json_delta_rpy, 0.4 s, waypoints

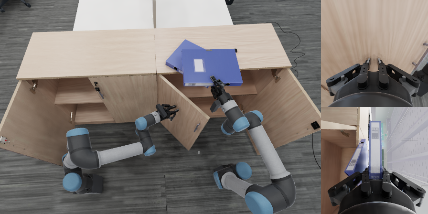R 429 -325 116, 94 33 0, 0 0 100, 34. L 414 -140 -187, 46 -83 -30, -88 -48 -1, 24. Camera -119 -3 948, 44 -3 -90, -6 -100 0

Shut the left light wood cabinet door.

{"right": {"position": {"x": -1.1, "y": -0.1, "z": 2.2}, "rotation": {"roll": 0.0, "pitch": -0.2, "yaw": 0.0}, "grip": 0.00}, "left": {"position": {"x": 44.1, "y": -51.8, "z": -6.1}, "rotation": {"roll": 0.3, "pitch": 0.4, "yaw": 10.5}, "grip": 0.29}}
